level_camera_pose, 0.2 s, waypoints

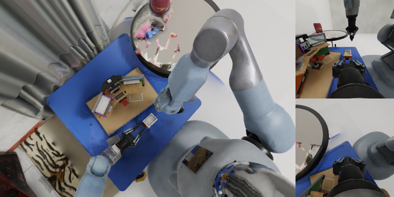R 166 1163 151, 26 96 7, 27 0 -96, 7. L -22 1184 41, 63 49 60, 69 0 -72, 21. Camera 1304, 0 99 15, 100 0 0
R541791288526596507527500404007 L494796260563549560569500428021

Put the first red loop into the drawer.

R537786281527596503513500401000 L494796260563549560569500428000
